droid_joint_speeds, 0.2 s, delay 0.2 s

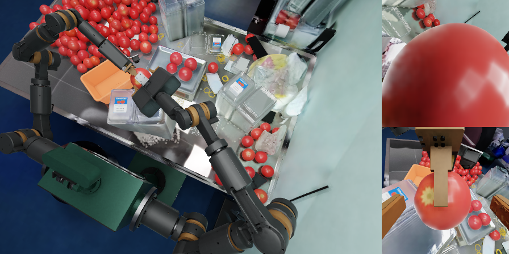R joints 50 69 153 88 -30 26 -37, 403 -3 523, 37 79 -49, 93 -30 23, 72. L joints -32 74 -14 -70 -145 67 -38, 420 35 477, -16 -86 -48, -34 -41 85, 68. Camera 192 -302 1080, 23 13 -96, 45 -89 -1

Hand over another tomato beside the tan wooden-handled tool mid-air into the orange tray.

[0.33, -0.22, -0.42, 0.38, -0.04, -0.03, 0.36, 0.00, -0.21, -0.30, 0.17, -0.29, 0.35, 0.13, -0.01, 0.08]
